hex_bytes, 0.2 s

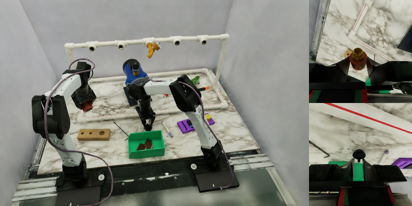R -38 849 700, -2 100 2, 93 1 38, 23. L -363 718 732, -31 87 39, 79 0 62, 52. Camera 886, 0 70 72, 100 0 0

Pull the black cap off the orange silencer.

8097EF7508048077F9B93800800800800800800E05
